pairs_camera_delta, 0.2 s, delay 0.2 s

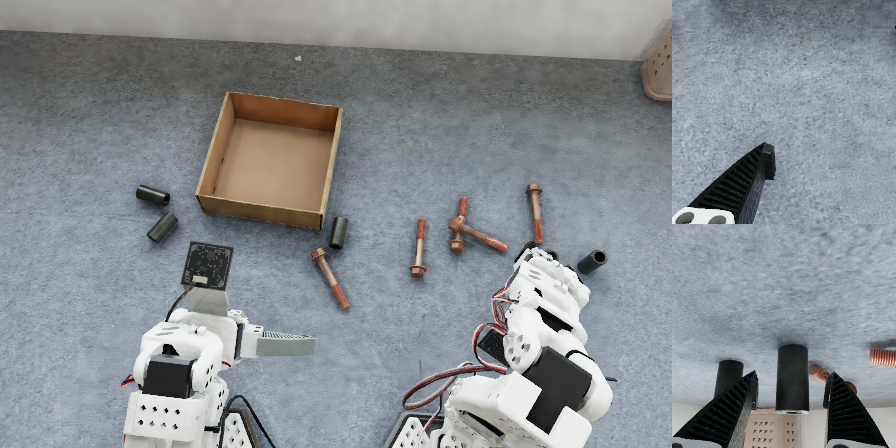R 234 40 573, 40 -23 88, -80 -57 22, 29. L -107 95 532, 4 -11 99, 99 14 -3, 114. Camera 562, 2 -41 -91

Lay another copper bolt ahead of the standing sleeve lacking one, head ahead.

R: position x=-3 y=-17 z=-35 rotation rx=-2.0 ry=-1.3 rz=+0.7 grip=+1
